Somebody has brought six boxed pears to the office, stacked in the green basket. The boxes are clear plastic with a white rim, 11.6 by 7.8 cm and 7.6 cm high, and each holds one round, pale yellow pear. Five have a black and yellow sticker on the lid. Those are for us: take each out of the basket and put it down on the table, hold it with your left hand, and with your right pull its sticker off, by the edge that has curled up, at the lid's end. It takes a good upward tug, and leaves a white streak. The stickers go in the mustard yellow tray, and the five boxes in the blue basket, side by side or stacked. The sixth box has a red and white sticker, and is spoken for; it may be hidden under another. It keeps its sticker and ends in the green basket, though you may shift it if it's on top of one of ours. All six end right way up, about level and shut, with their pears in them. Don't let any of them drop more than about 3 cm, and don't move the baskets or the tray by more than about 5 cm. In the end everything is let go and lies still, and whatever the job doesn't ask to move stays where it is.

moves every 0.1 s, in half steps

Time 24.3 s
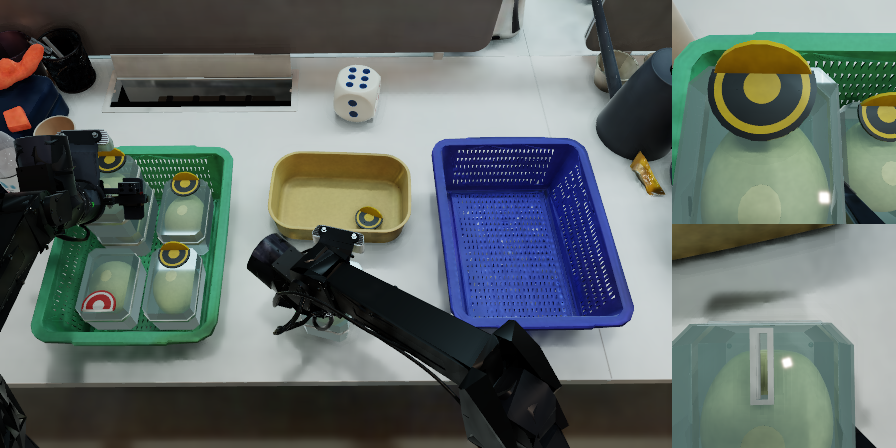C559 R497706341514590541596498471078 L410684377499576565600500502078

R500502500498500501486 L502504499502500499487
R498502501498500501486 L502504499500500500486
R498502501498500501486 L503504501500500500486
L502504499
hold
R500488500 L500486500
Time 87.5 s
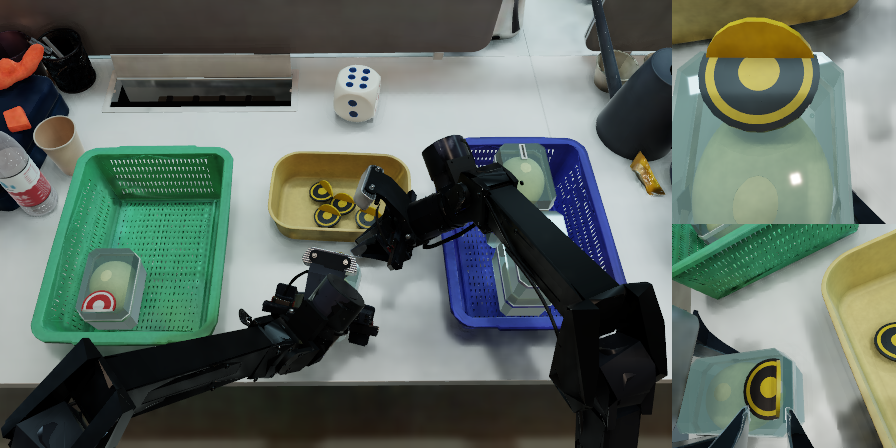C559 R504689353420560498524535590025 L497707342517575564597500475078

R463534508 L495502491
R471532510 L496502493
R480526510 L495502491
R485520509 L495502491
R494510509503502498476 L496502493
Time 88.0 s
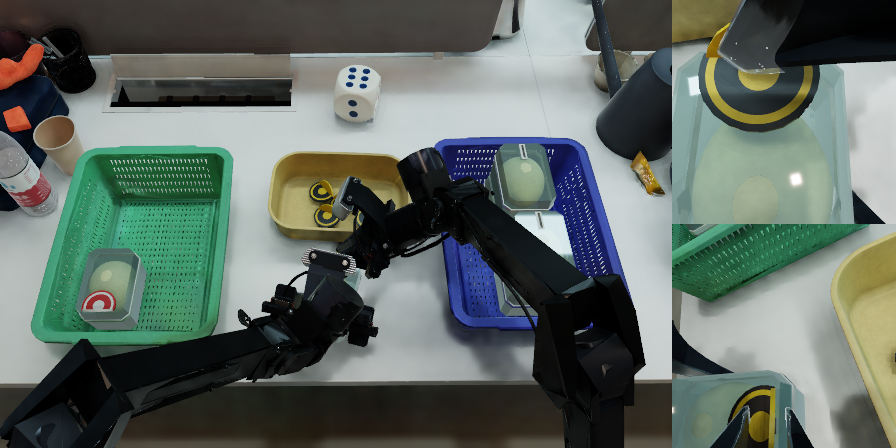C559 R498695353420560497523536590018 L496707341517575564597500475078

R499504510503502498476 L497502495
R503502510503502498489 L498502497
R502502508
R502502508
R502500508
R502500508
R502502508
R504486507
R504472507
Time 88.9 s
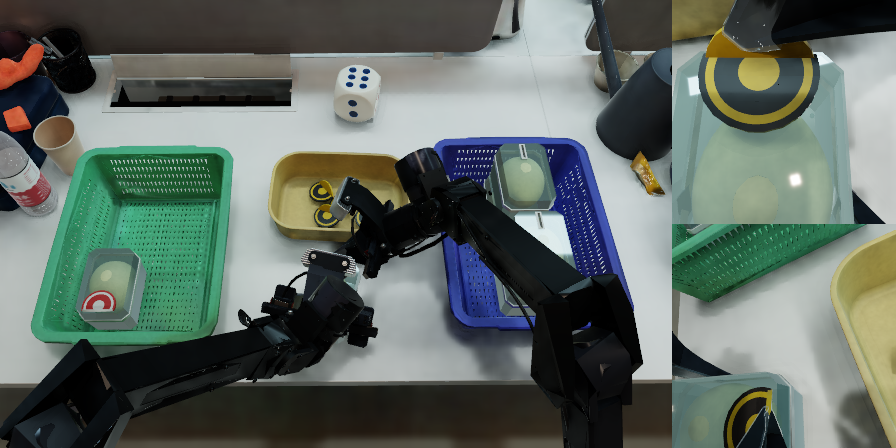C559 R498695353421561497525536590002 L496707341516576563597500475078

R510458505
R515446505
R518450506505500504499
R517460501
R506478491
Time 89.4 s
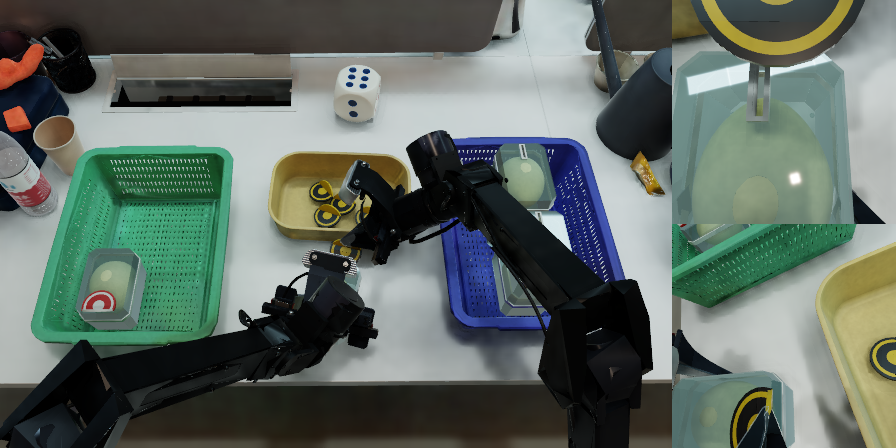C559 R501688356421561500526533591002 L496707341516576563597500475078

R500486488
R497488490
R498488492
R498488492
R498488492
R498488492
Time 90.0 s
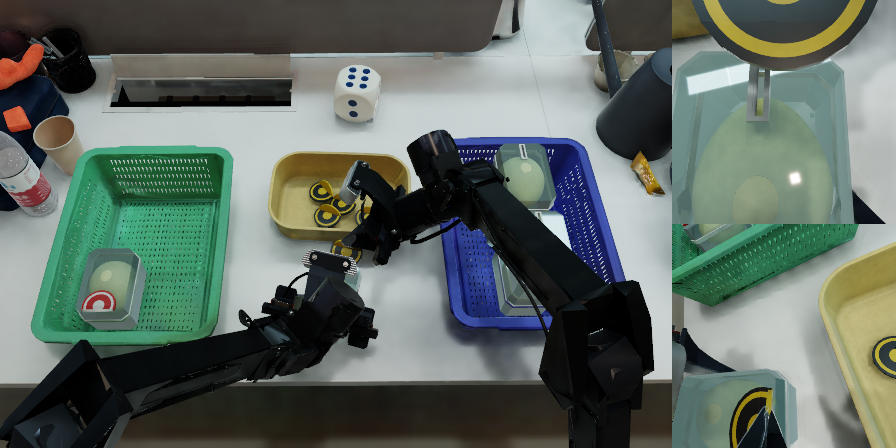C559 R501687355421562500526534591002 L496707341516576563597500475078

R497492495
R497496495
R498498497
hold
hold
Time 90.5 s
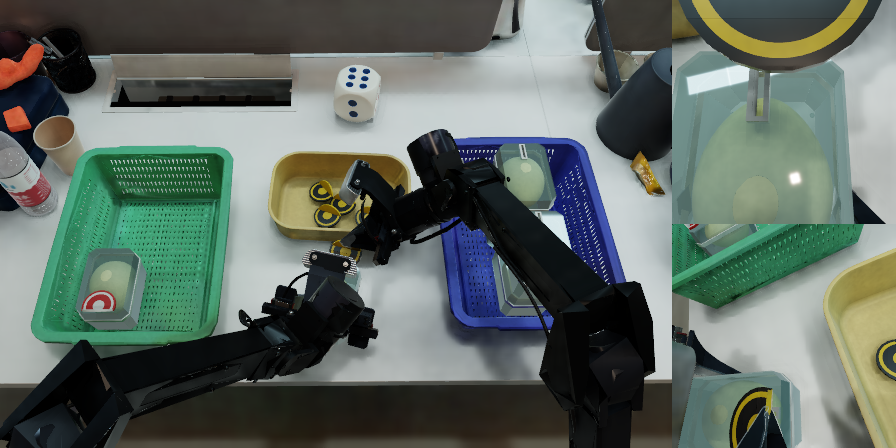C559 R501686355421561499525534591002 L496707341516576563597500475078

hold
R505502523503508498499 L500500500500500500514
R509504546506516494499 L500500500500500500512
R517514593513532487499 L502498503502500499508
R524528624516544481499 L513484513506500494500
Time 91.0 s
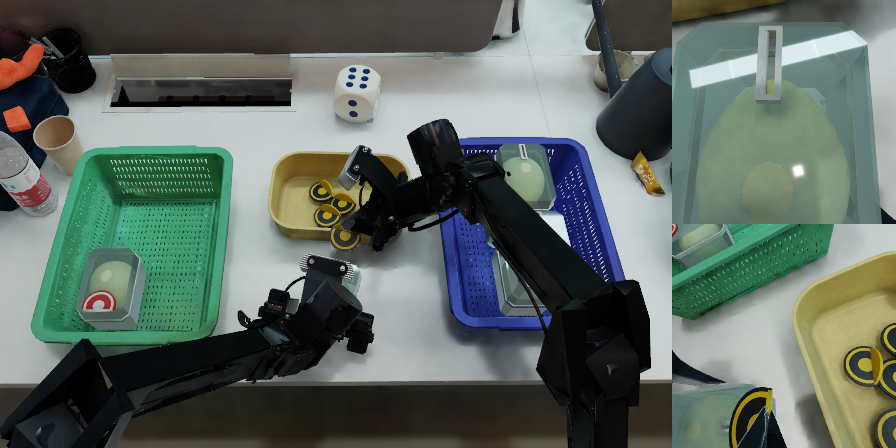C559 R501686364423563511535528589002 L495709339514578561597502475088

R528544647515552475499 L510466501506500494500
R528550654514556473499 L504452488505500497500
R521560635509548476499 L498436473
R515564613505540478499 L491428466
R507566573501528486499 L478422467503496501500
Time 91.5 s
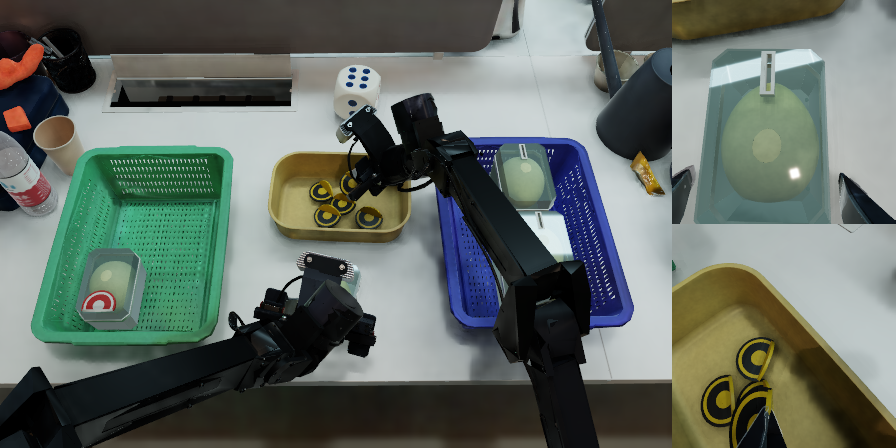C559 R505698395444572540566511574002 L495697334516577562597500475088

R503564543498518489499 L466424471504494500500
R499548526499510494499 L436420480507488500500
R501534518500508496499 L413418485509486499500
R503520512501506497523 L397414488510482501500
R503512510503504498523 L391414489508482502500
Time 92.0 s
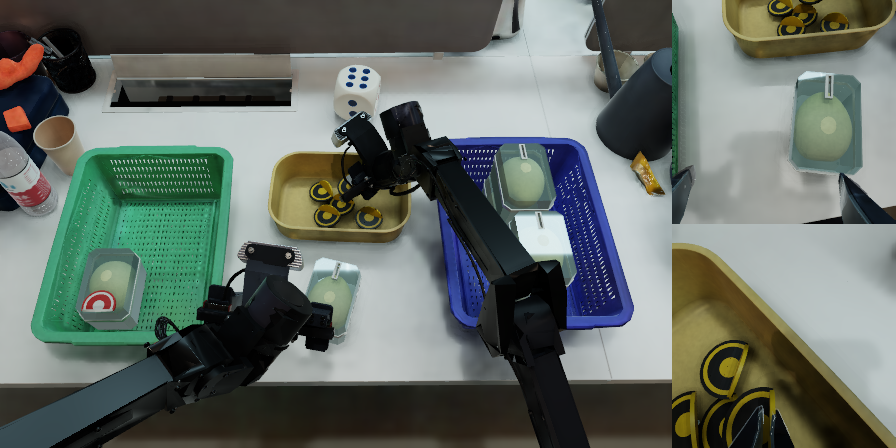C559 R504706398447575541570511571015 L477677330512572568599499484088

R503508510503504498515 L389412487508482502500
R505504509 L391410486508482502500
R509480504 L401418487509484504500
R514462501 L411428488508486505500
R518444491503506498500 L434446491505490504500
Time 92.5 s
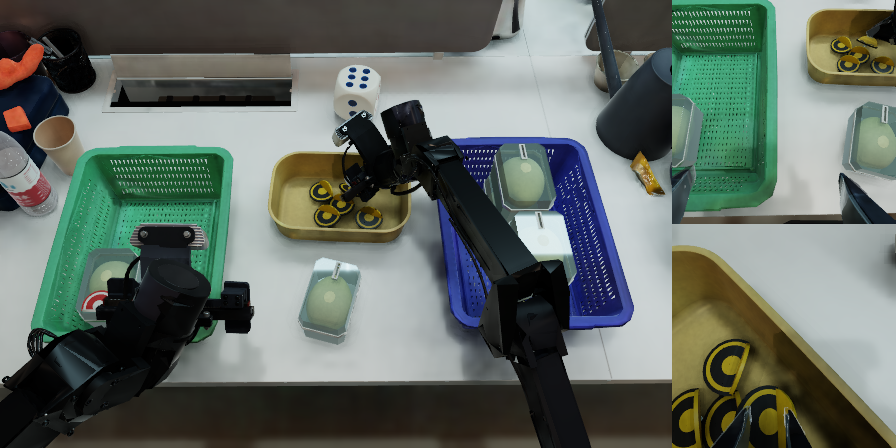C559 R505703397448575542570510570023 L454657327502568574600499499088

R521436485501508497500 L451460492504494502500
R513456464499520494500 L469474495
R502478442494532490500 L482480497503500501500
R484484416494546487500 L493488500
R477480400494558487500 L498494501
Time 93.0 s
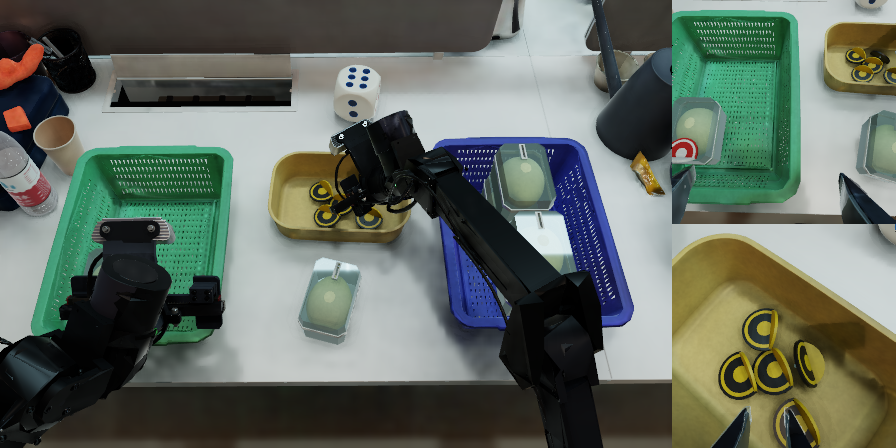C559 R504695381463580547584507554023 L447653326499566575600499502088

R479476391493566488500 L501494502
R484478388488572488500 L501494502
R491486381484574489540 L501496502
R494490375482576490540 L501496502
R499492386483568491540 L501496502
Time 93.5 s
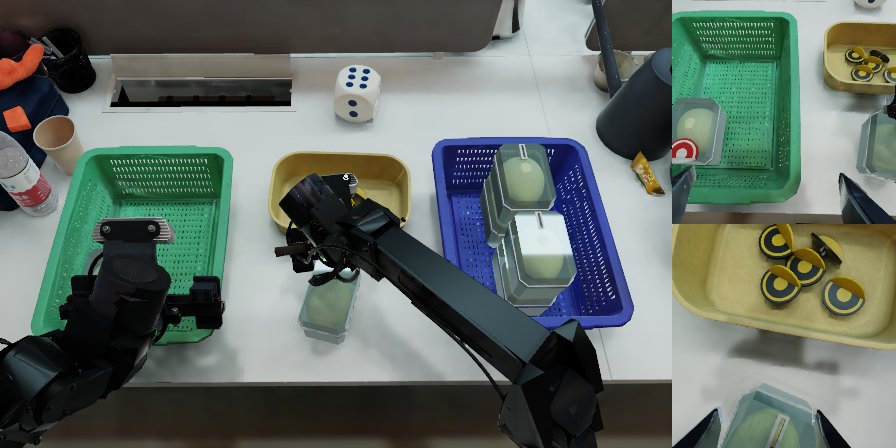C559 R496689351494588548600502507063 L448652326499566575600500501088

R501490401486562492532 L501496502
R507494430491550494519
R511502449493538492507
R512504469496526493500
R510502482499520494500
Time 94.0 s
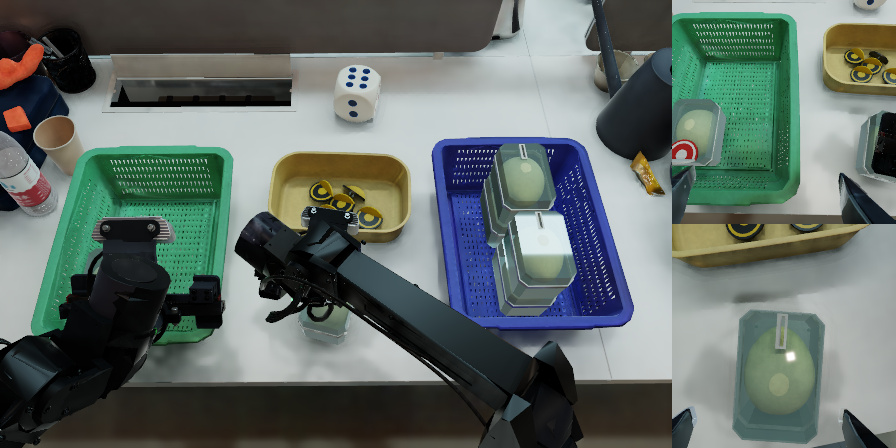C559 R494686336508591540598501478088 L448652326500566575600499501088

R511504495503512493500
R513506502503506493500
R513506506505504492500
R511504507503504493500
R510502508503504493500
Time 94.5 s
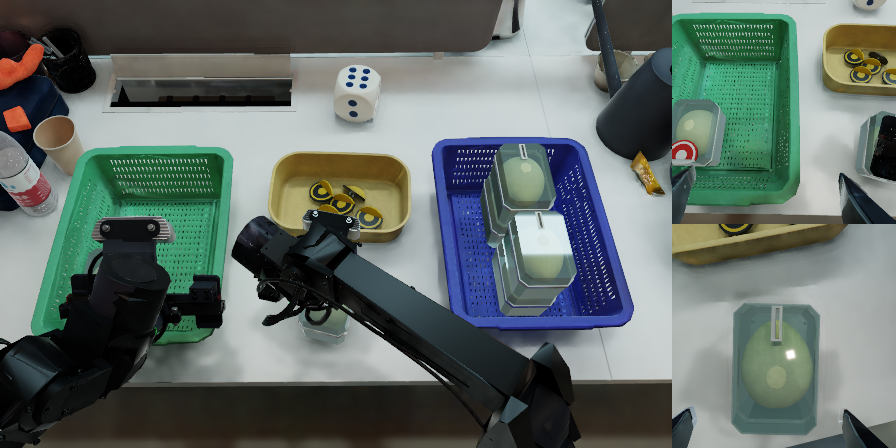C559 R494686335510592539597500475088 L448652327500566575600499501088

R510502508503502493500
R509504504504502495500
R507504503
hold
R499496503
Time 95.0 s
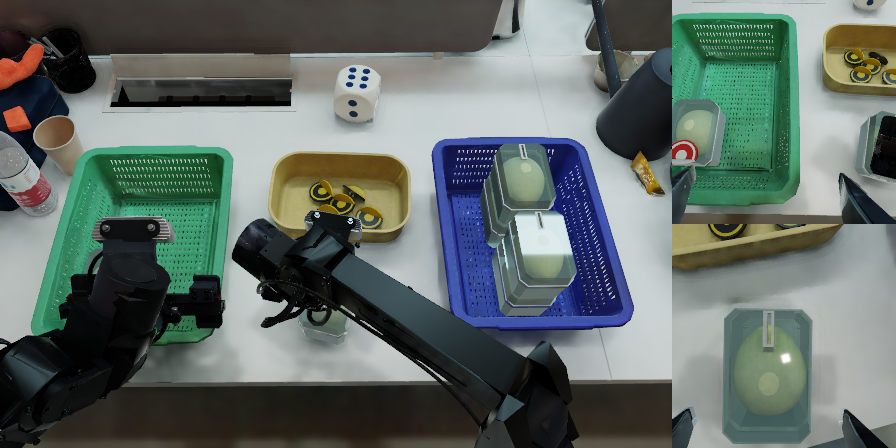C559 R495687336513591540597498475088 L448652327500566575600499501088

R499496503
R498496501
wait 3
R498520504
R498542508500502500500
R498560513
R500568516499504498500
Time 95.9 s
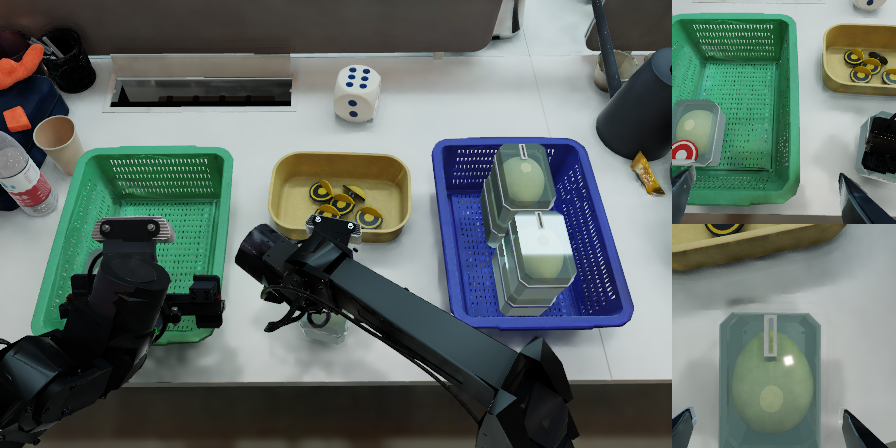C559 R495694337512590541596499473088 L448652327500566575600499501088

R501572518
R502570515
R503552512
R501536509
R500520504498500501475
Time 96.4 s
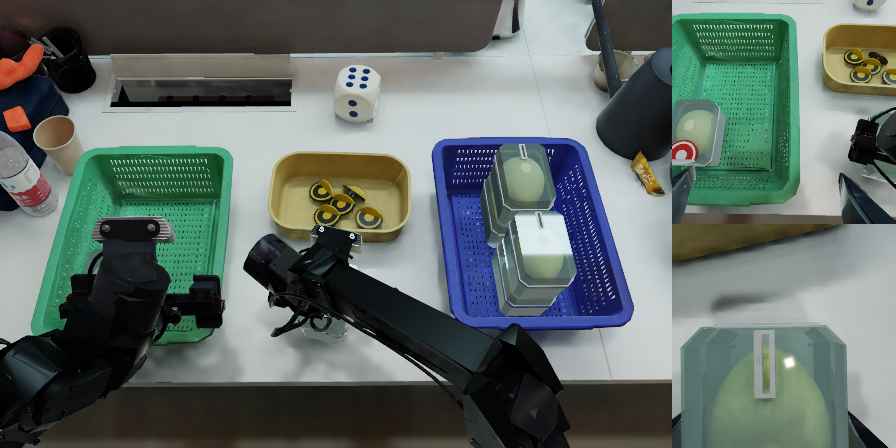C559 R496704340513590541596499471083 L448652327500566575600499501088

R501516502497500499475
R501512497497498499486
R501512497497498499486
R501514497497498499486
R501512497
R501512497
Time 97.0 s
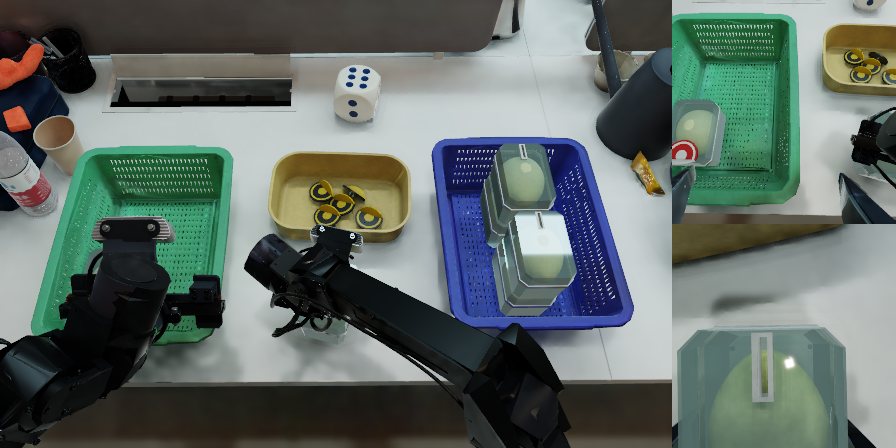C559 R496704341513590541596499471078 L448652327500566575600499501088

R501498497
R501484497
R501476497
R500466500
R501470502
R502476499
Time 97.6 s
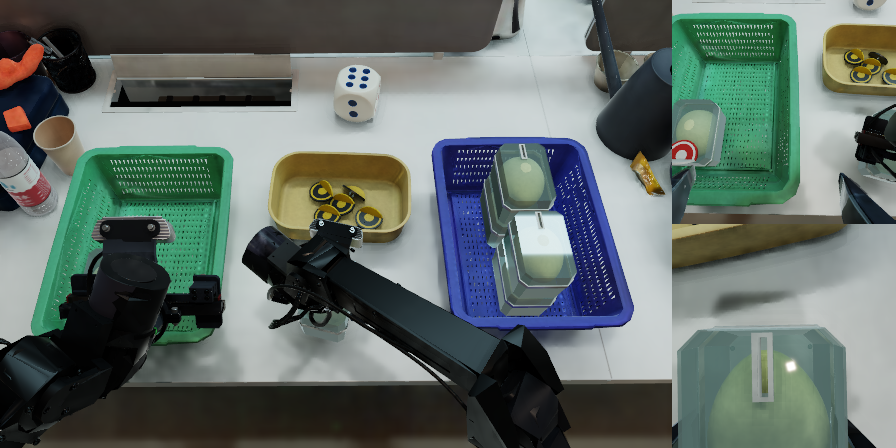C559 R496700340513591540596498472078 L448652327500566575600499501088

R502484499
R499488503
R498490501
R498490501
R498492501
R498492501
R498492501
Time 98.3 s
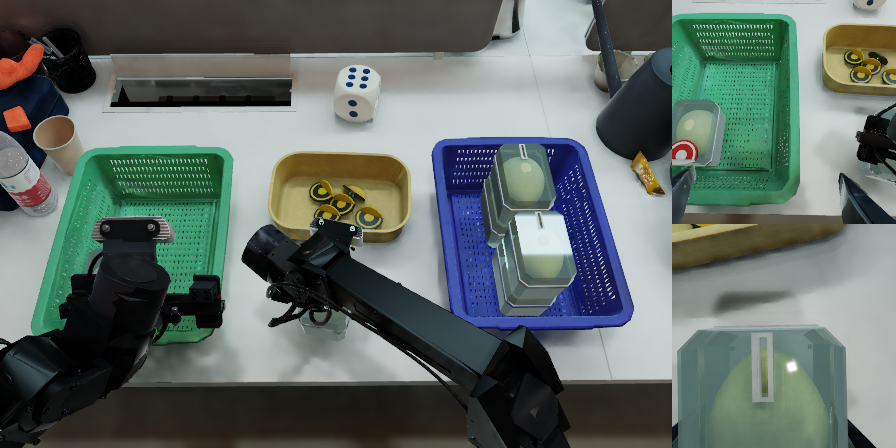C559 R496699340513591540596498472078 L448652327500566575600499501088

R498494501
R500494500
R500496500
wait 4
R516482504
R532466506500496500490
R560440510499494498490
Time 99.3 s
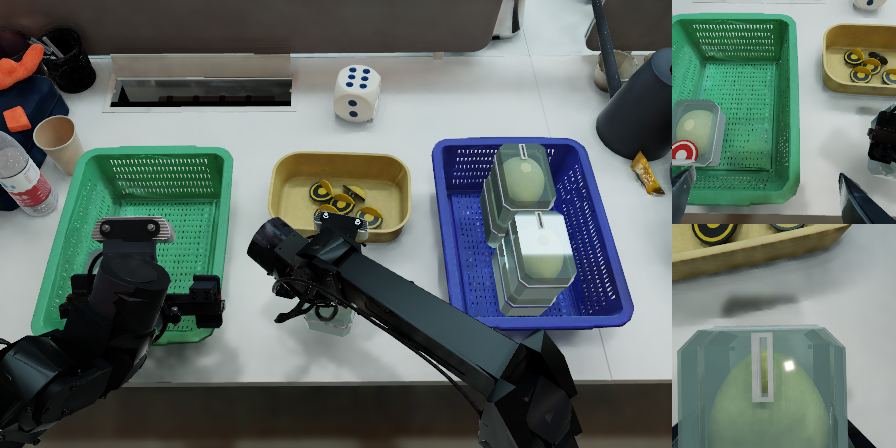C559 R499693341512590541596499474078 L448652327500566575600499501088

R580426512499490498490
R599414513498488497490
R607410515496486498490
R612418514495484499490
R616426514495482499490
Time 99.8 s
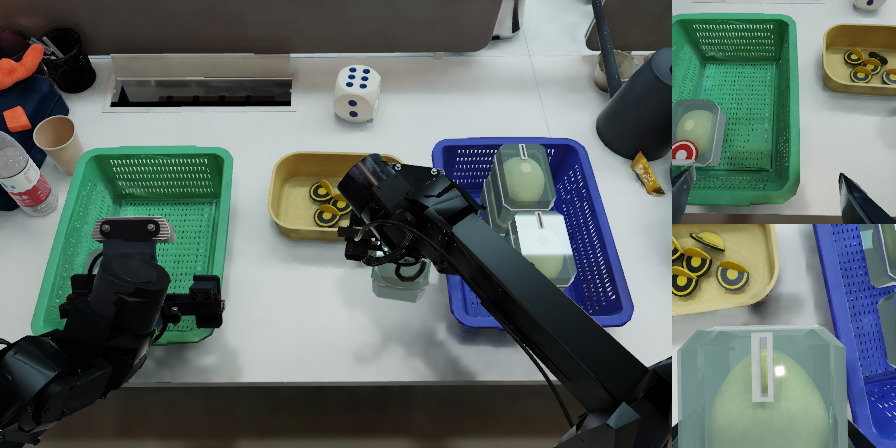C559 R525671345509591542598499481078 L448652327500566575600499501088

R620436516497480499490
R624444519498480501490
R627460521497480502490
R629474520496480500490
R615488519497480502490
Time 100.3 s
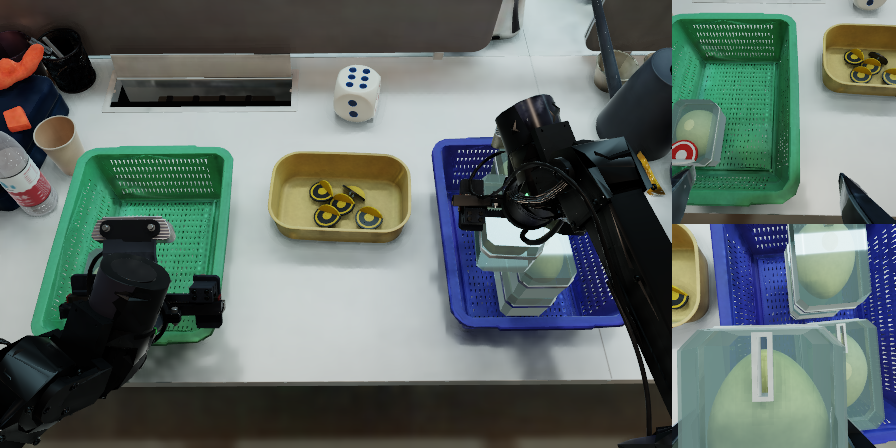C559 R558658350505591541600498491078 L448652327500566575600499501088

R601496520499480503490
R564516517499482505490
R537532515500486504490
R507536512501490506490
R496528512502494508490
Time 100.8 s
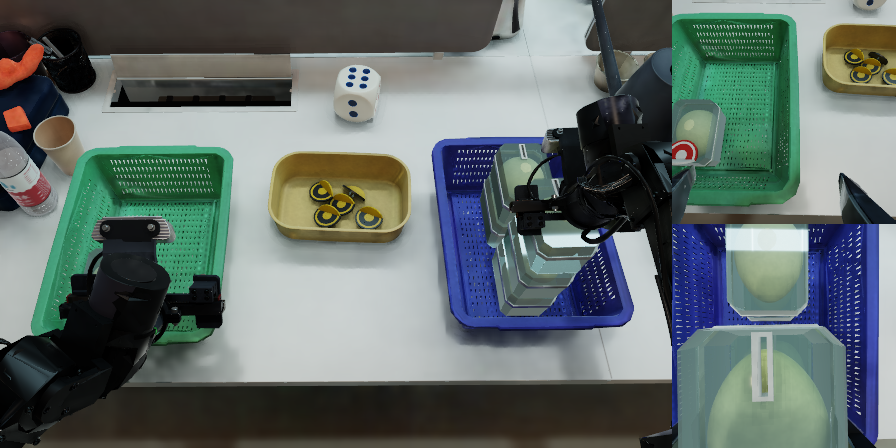C559 R573663351503592539600497499078 L448652327500566575600499501088

R491514512504496507490
R491506512504498507490
R490502511504498507514
R492504510501498506512
R494504509501500506508
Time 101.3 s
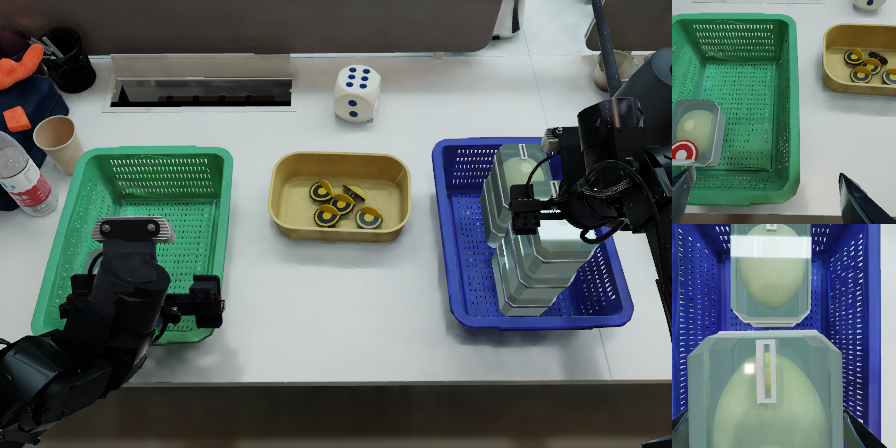C559 R572662352502591542600498500087 L448652327500566575600499501088

R493512504499498505500
R492512502
R494510501
R499486494
R500462488
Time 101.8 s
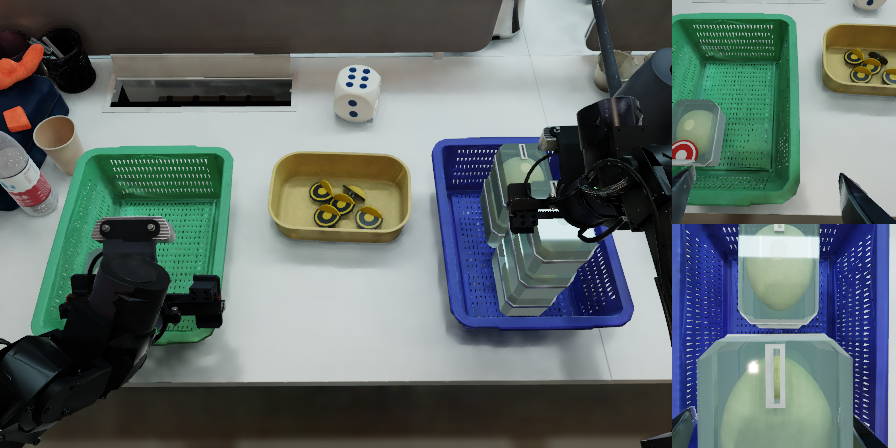C559 R571661352500591542600500501088 L448652327500566575600499501088

R501428474
R500414465
R502426464
R502446468493500500500
R500470477493500500500
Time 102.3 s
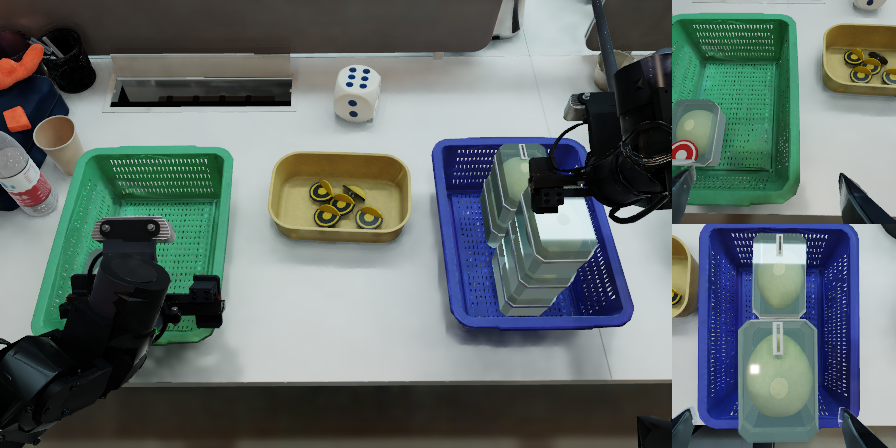C559 R572643347500590543600500501088 L448652327500566575600499501088

R500482481493500500500
R500494488
R500500493
R500504496
R500502496
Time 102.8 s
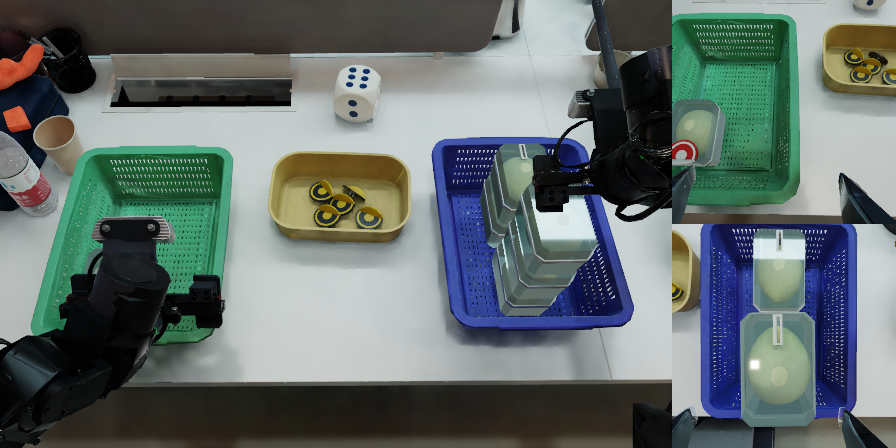C559 R572641346500591542600500501088 L448652327500566575600499501088

R500502496
R500502496
hold
hold
hold
hold
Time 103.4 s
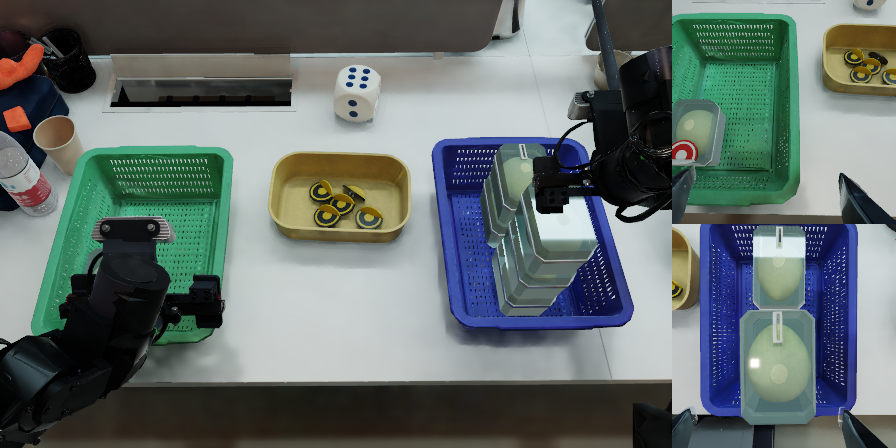C559 R572641346500591541600500501088 L448652327500566575600499501088

hold
hold
hold
hold
hold
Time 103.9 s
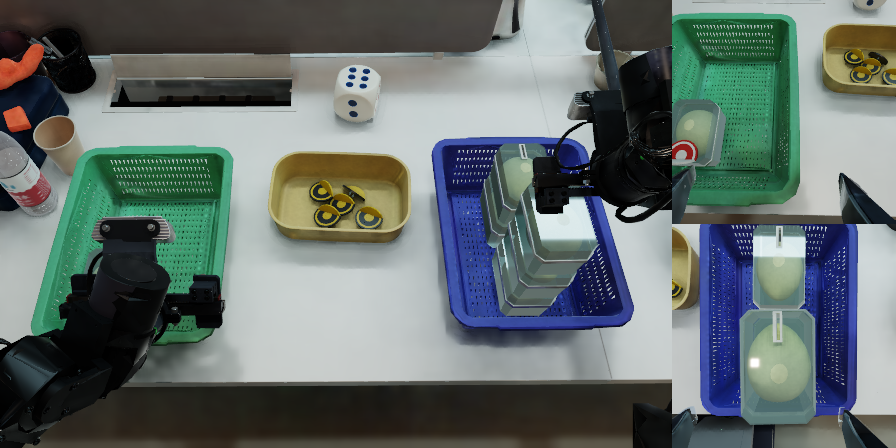C559 R572641346500591541600500501088 L448652327500566575600499501088

hold
hold
hold
hold
hold
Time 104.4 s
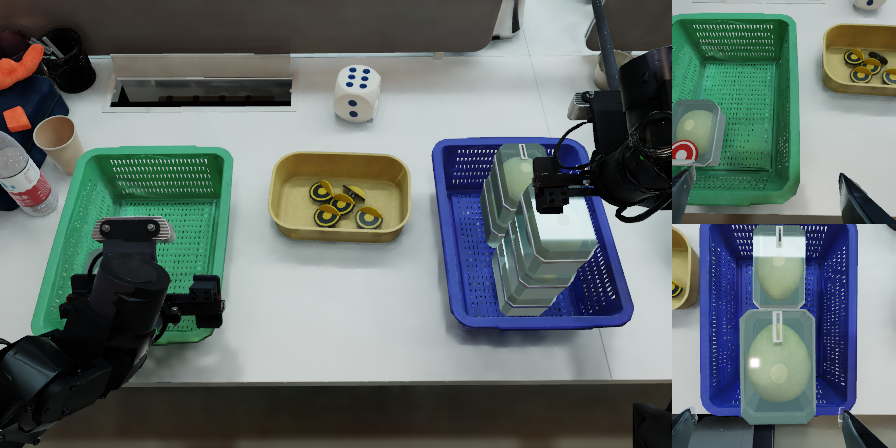C559 R572641345500591541600500501088 L448652327500566575600499501088

done
